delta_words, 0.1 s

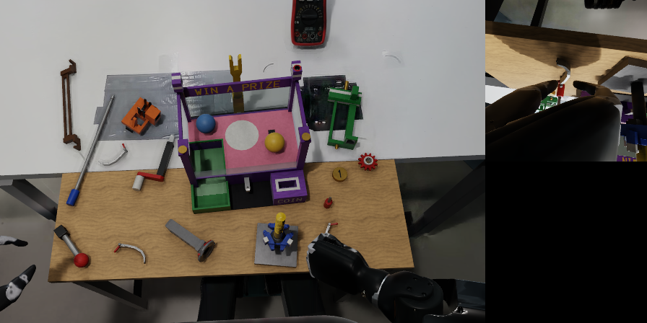R 138 845 196, 6 72 69, -99 13 -5, 19, tips -6 89 168, -6 135 176, -16 97 119, -34 98 119, -51 98 109. L -337 659 138, 64 58 51, -30 -42 85, 30, tips -14 93 170, -15 147 177, 1 103 122, 22 107 121, 38 110 118. Camera 872, -3 92 40, 100 3 0

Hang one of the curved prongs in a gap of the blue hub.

R down 12 away 5 tipaway 1 ccw 1 tipright 1 close 2r500500500 L tipaway 0 open 4t500500500i500499500
